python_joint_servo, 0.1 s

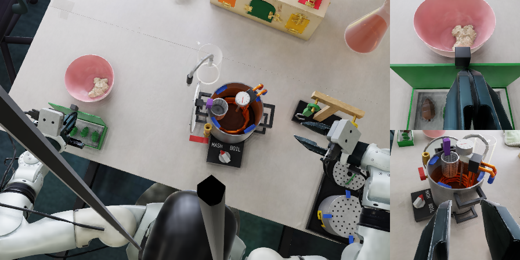R joints -69 -79 53 16 66 7 74, 306 -137 211, 13 90 -42, 99 -14 0, 26. L joints 88 73 43 -15 -86 -14 -15, 161 385 92, 82 7 -56, 9 -100 1, 0. Camera 87 24 936, 18 7 -98, 38 -92 0
right.servo_j([-1.201, -1.384, 0.917, 0.271, 1.144, 0.122, 1.287])
right.gripper.move(0.026)
left.servo_j([1.531, 1.270, 0.748, -0.259, -1.499, -0.242, -0.269])
left.gripper.move(0.000)

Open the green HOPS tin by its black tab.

left.servo_j([1.515, 1.306, 0.775, -0.239, -1.533, -0.218, -0.254])
